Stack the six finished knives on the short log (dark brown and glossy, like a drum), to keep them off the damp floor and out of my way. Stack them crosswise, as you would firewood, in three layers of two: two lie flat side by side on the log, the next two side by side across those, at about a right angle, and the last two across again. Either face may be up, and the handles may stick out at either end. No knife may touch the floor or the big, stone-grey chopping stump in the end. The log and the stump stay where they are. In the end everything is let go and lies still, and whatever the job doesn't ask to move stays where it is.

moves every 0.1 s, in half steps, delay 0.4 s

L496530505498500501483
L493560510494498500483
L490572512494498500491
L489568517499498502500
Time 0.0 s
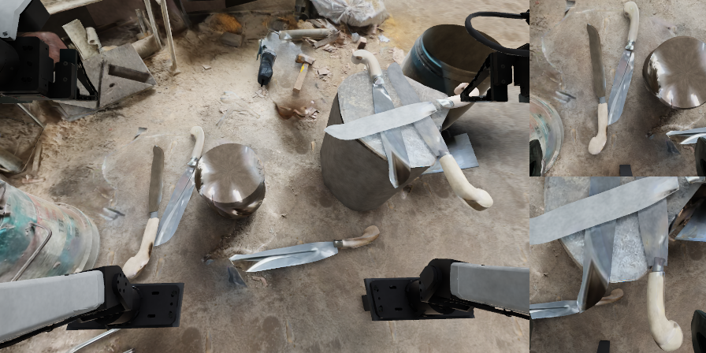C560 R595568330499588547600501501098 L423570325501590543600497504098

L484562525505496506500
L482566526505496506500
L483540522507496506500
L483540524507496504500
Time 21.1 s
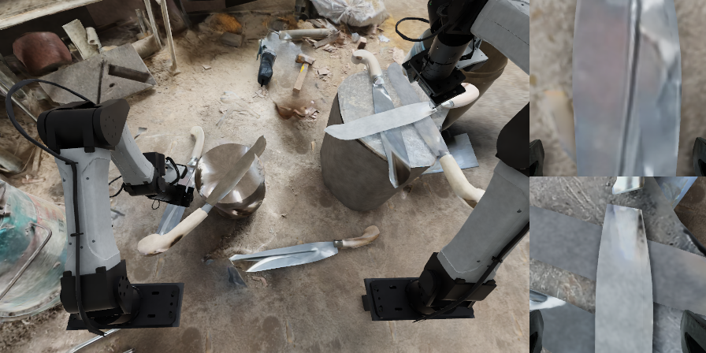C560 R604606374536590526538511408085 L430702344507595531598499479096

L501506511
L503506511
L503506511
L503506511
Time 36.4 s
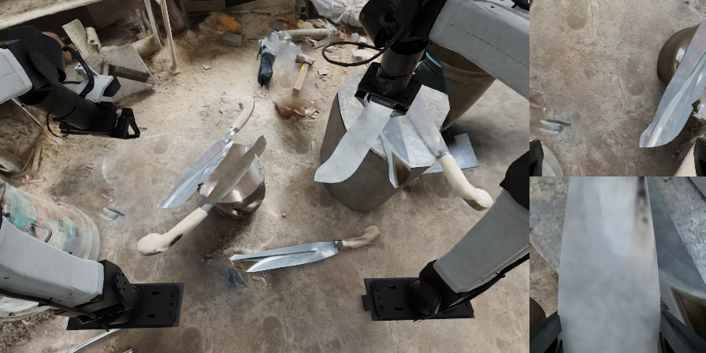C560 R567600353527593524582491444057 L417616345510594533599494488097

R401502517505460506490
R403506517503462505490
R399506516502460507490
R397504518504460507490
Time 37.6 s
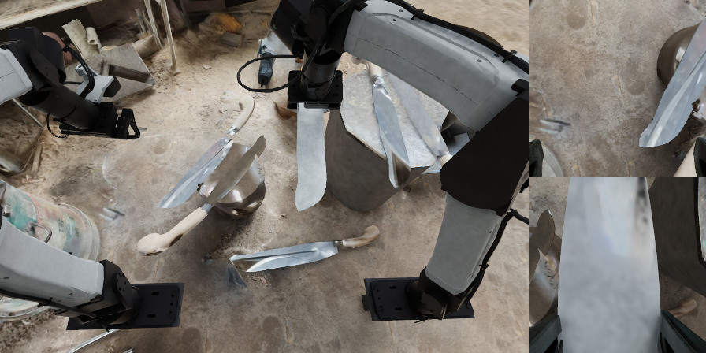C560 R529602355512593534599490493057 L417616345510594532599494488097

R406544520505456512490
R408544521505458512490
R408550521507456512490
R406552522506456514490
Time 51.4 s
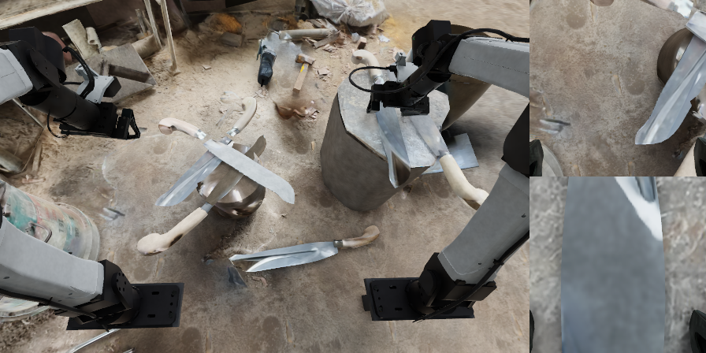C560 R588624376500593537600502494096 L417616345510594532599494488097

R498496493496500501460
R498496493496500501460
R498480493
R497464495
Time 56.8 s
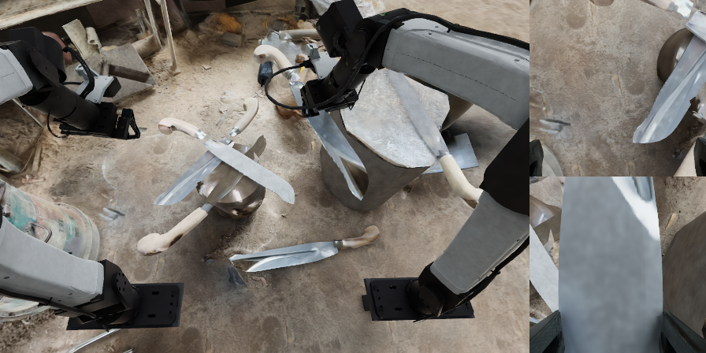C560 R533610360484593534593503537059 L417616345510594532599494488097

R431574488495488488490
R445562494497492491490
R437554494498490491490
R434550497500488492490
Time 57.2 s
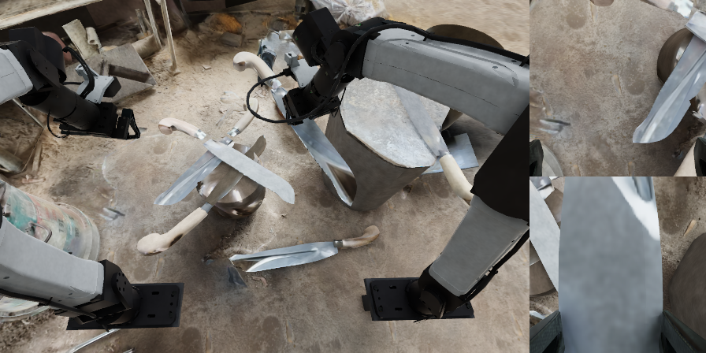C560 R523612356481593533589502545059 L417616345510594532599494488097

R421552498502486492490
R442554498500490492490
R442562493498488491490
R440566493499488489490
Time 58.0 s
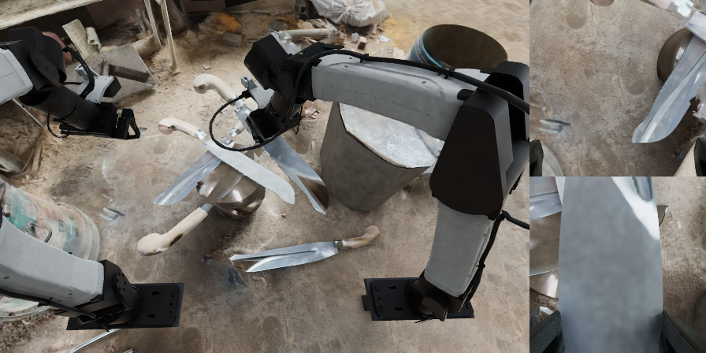C560 R502620350478593529581501559059 L417616345510594532599494488097

R433582493501482490490
R452574494501484490490
R450582492499482489490
R450588494501482490490
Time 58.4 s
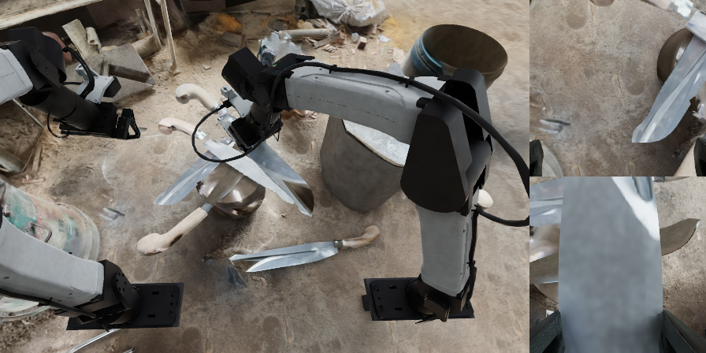C560 R492625348476593527576501565059 L417616345510594532599494488097

R440596497501480490490
R456586495501484490490
R457594489499482489490
R459598490499482489490
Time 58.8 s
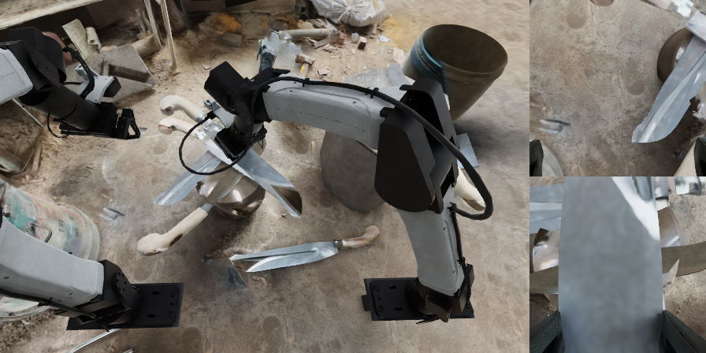C560 R485631346475593526571500570059 L417616345510594532599494488097

R454602495500482492490
R464596494500484492490
R478594489498488491490
R488588492498492491490
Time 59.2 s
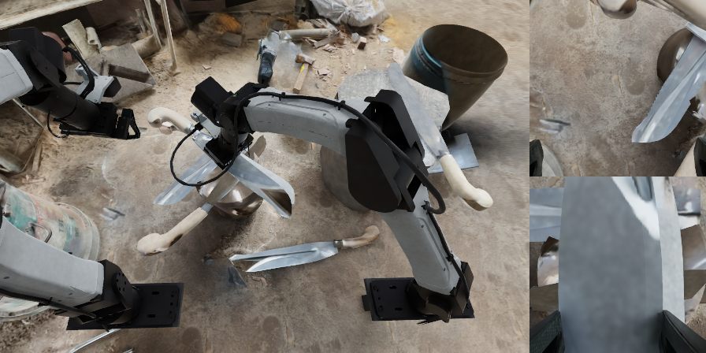C560 R476639345474593525565498576059 L417616345510594532599494488097

R488582497500496494490
R488578499
R489574495
R492570493499498496490
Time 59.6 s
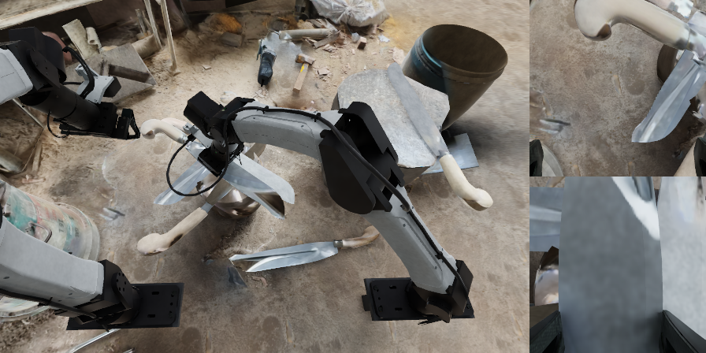C560 R471648345474594524560497580059 L417616345510594532599494488097

R494568492498498493490
R496568493498498493490
R498570491498498493490
R498572491498498493490
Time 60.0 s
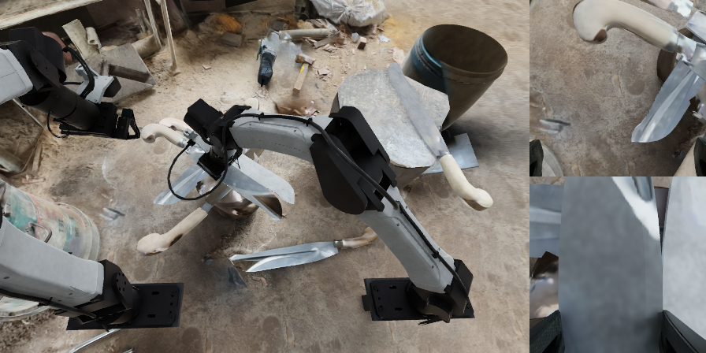C560 R470653345473593524560497580059 L417616345510594532599494488097

R499566489498498493490
R501562488496498493490
R503560488497498491490
R504558487497498491490
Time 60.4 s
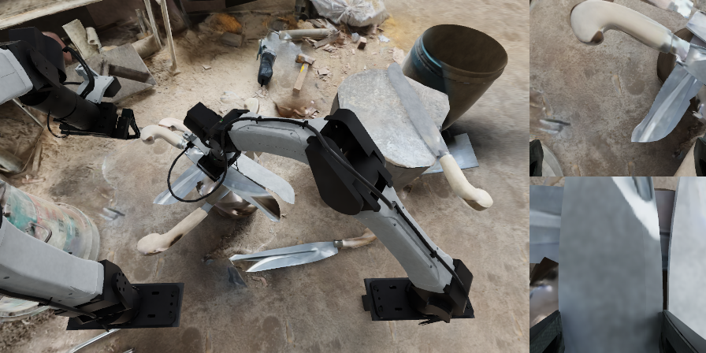C560 R468655345472593524560497580059 L417616345510594532599494488097

R505558489497498491490
R503556488497498491490
R505550489496498493490
R507534492498500493490
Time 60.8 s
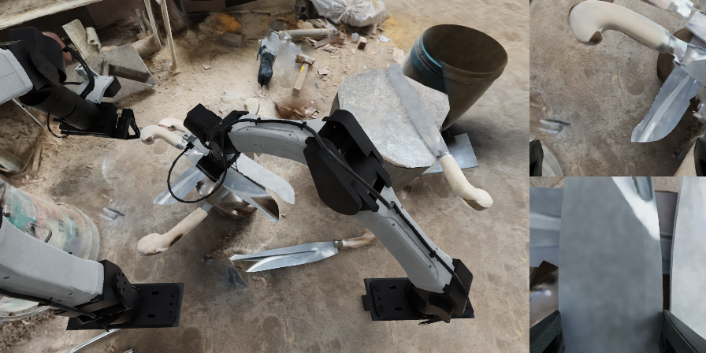C560 R468656346472593525560497580059 L417616345510594532599494488097

R505512497
R501496502
R501494502
R501494502
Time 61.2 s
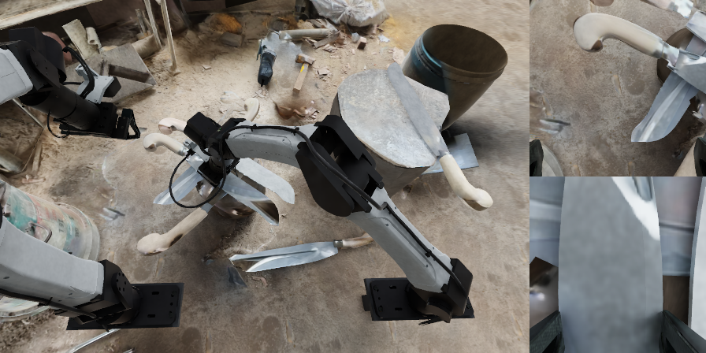C560 R468662344474594523559497581059 L417616345510594532599494488097

R501494502502500501514
R501494502502500501513
R501494502502500501511
R511502497
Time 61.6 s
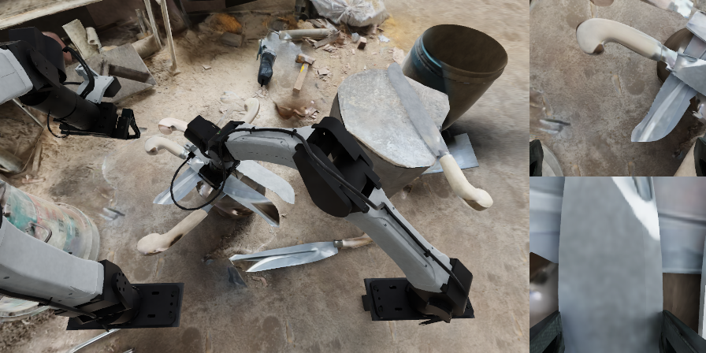C560 R468664343475594522559497581059 L417616345510594532599494488097

R519506491496500493500
R519506491496500493500
R526478491496502493500
R533450493496502493500
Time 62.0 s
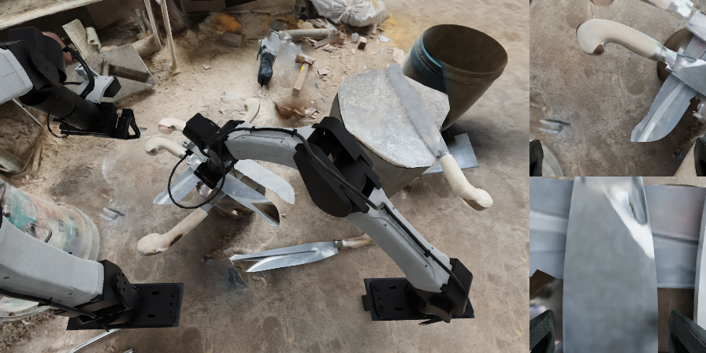C560 R466662345472593524559497581070 L417616345510594532599494488097

R539436495496504493500
R559438499496508493500
R578456498494512492500
R600474500491516489500
R584494506491514489500
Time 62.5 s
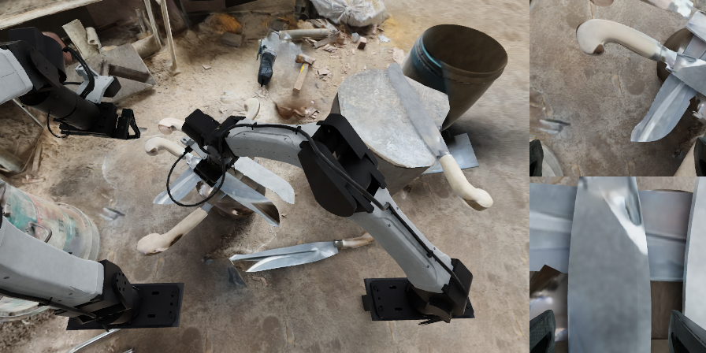C560 R467657345471593525559496581070 L417616345510594532599494488097

R582494512492516491527 L524500490498506501500
R585492508494516492527 L549502481498512501500
R597488504492518491513 L569502470495516503500
R575488507495516494500 L557498469497512503500
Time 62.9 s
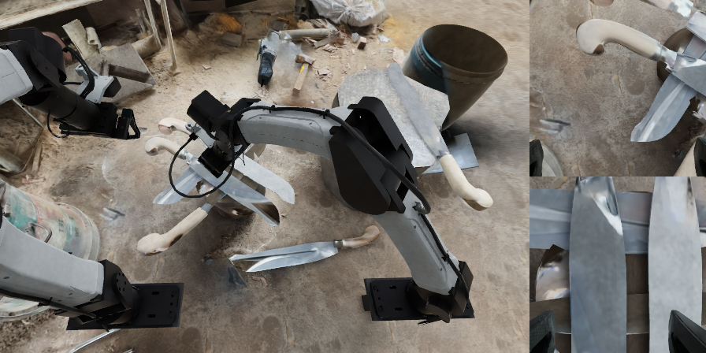C560 R474644345472592527561496579070 L417616345510594532599494488097

R573484513497518497500 L555486468501512504500
R581488509495518496500 L559484463501512504500
R594488507493520496500 L571488456498516506500
R574492509495518496500 L559490463496512505500
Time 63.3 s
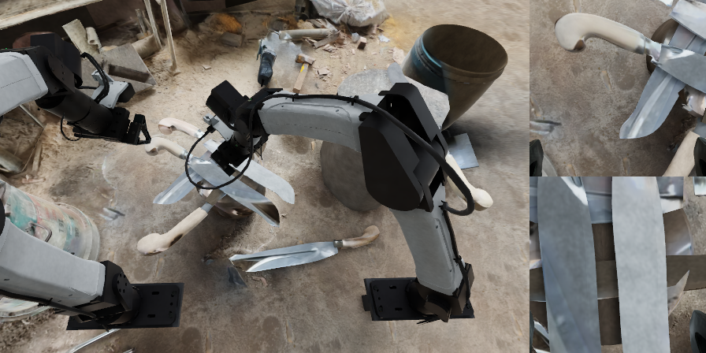C560 R485639347475593528566495575096 L424619343513595528598493481097

R574488511497518497500 L555494462496510505500
R577490506495518496500 L557500456494510505500
R591490502493518496500 L569504449494514507500
R577494506493516496500 L554500459496512505500
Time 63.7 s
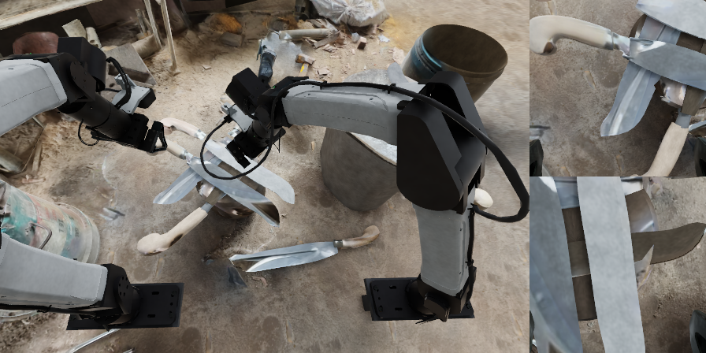C560 R496633349477593530571495570096 L435618339515595527595494471097

R578492504493516496500 L549502460498510506500
R582496499491516495500 L552506459498510506500
R593496494490516493500 L564510454498514508500
R578500496490514493500 L551504467500510506500
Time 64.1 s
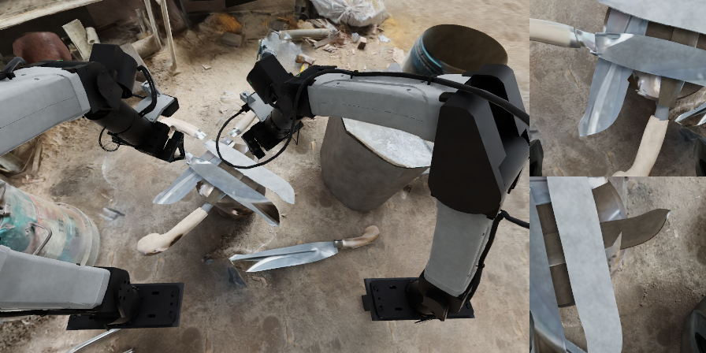C560 R504628351478592533575495566096 L445619336515596524593494463097

R578500496490514493500 L546506472501510504500
R583502495490512493500 L550510473503510505500
R598502493488514492500 L560518467502514507500
R581506493488512492500 L549514475503510505500
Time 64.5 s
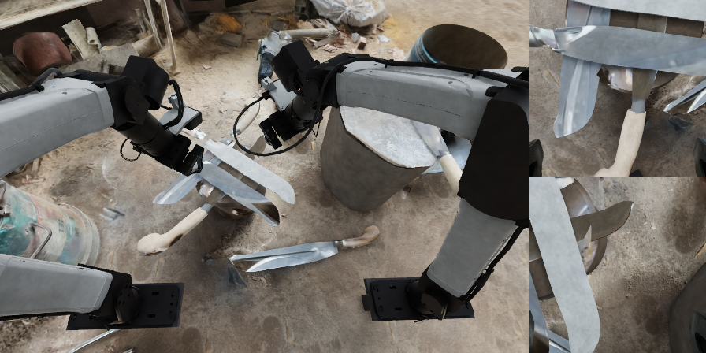C560 R516621354480591536581495558096 L458622329516597518588494452097

R579506494487510494500 L547518481503508505500
R579508492487510494500 L550524479503510505500
R590508493487510494500 L562534474502514507500
R576512491487510496500 L549534477500510506500
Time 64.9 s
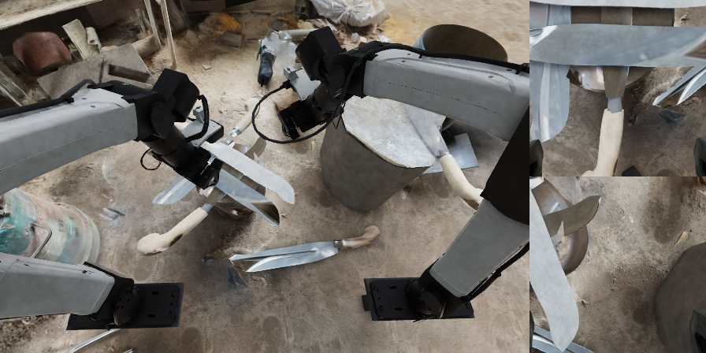C560 R526617357482591538585494553096 L466624324516598515583495445097

R574512490486508498500 L545534480500508506500
R574516490486508498500 L549534481502510507500
R586516492486510498500 L561538476502514509500
R570518489485508500500 L549532481500510506500
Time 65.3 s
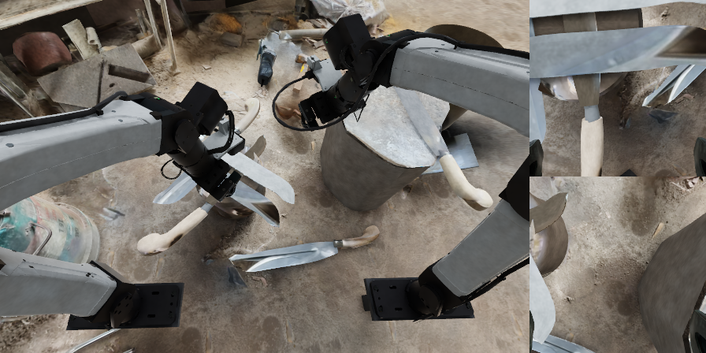C560 R539612360486590541589493545096 L477627319516598513576496436097

R565518490485506500500 L548528485503510505500
R567518493485506502500 L556524487505510506500
R576516495484508504500 L569528485505514506500
R564516496486508504500 L561518491505512504500
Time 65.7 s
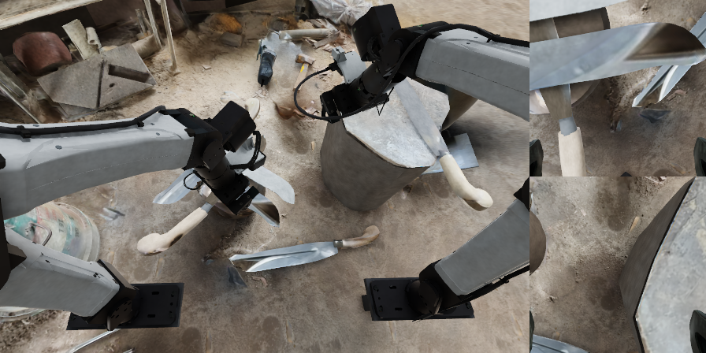C560 R552610363491590543592491538096 L487633314514598510570497429097

R559510497490506505500 L563514498508510500500
R558504500492506506500 L570512498508512500500
R569500506492508506500 L579520492508514502500
R559502505492506506500 L567516493506512502500
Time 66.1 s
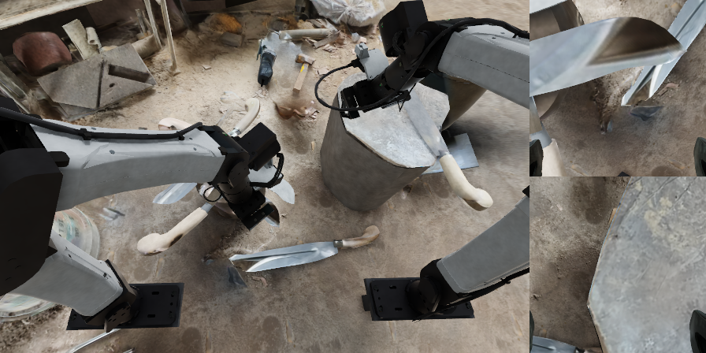C560 R564609364495591542594490532096 L494639308511599506563498422097

R558502509494506507500 L563516491506512502500
R558508507491504508500 L567518493506512502500
R570512510491508508500 L579524488507516504500
R556516508490506507500 L564520490506512502500
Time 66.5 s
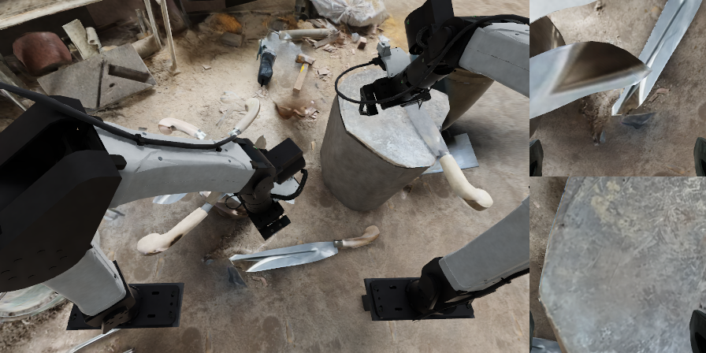C560 R576608366499591542596490525096 L505643304510599505555499417097

R554526508487506509500 L560522488506512502500
R555536510485504508500 L562526489505512504500
R569540514485508510500 L575536487505516504500
R558542509485506510500 L558530486505514504500
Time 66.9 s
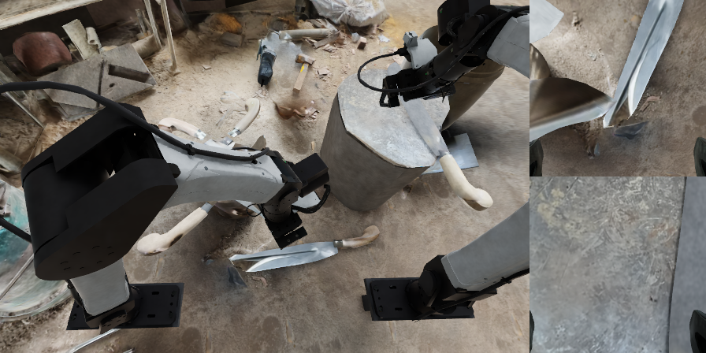C560 R588604368502589545598489518096 L515647301509600504547499412097

R556540508486504511500 L545540488505516506500
R555540510486502511500 L543548494507516506500
R568538516488504511500 L554562495507520506500
R555542510486504511500 L541552495507520504500
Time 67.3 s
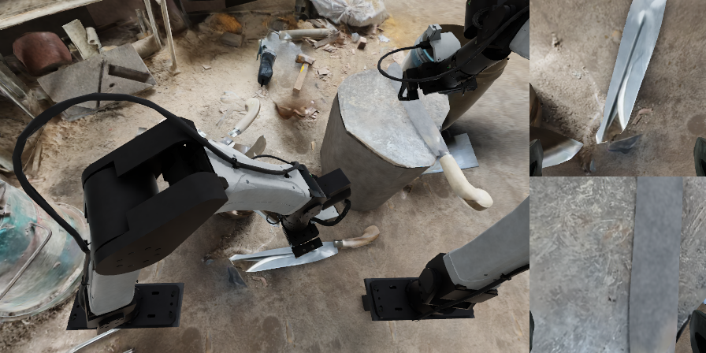C560 R600602371505589545599488512096 L524652297507600503540500408097

R527546502486500513500 L530558498507522504500
R497546497486496513500 L521564508508524502500
R486546498486494513500 L521576514508526502500
R487544500488494513500 L517564511508522502500
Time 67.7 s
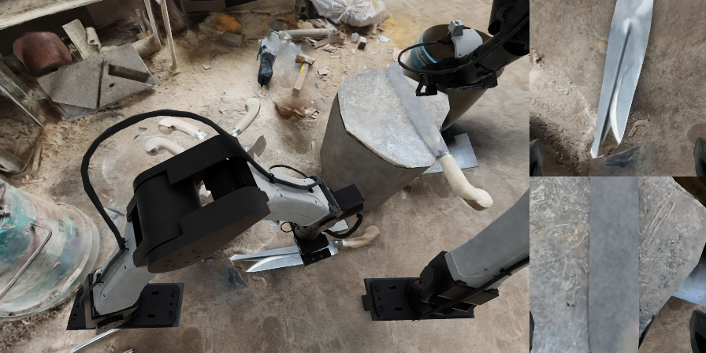C560 R611601373508589545599488507096 L531661294505600502533500406097

R487544500488494513500 L513554512506516502500
R487544500488496513500 L514542515507512498500
R490540499488496511500 L514540515507508498500
R492528498491498508500 L510538515507506498500
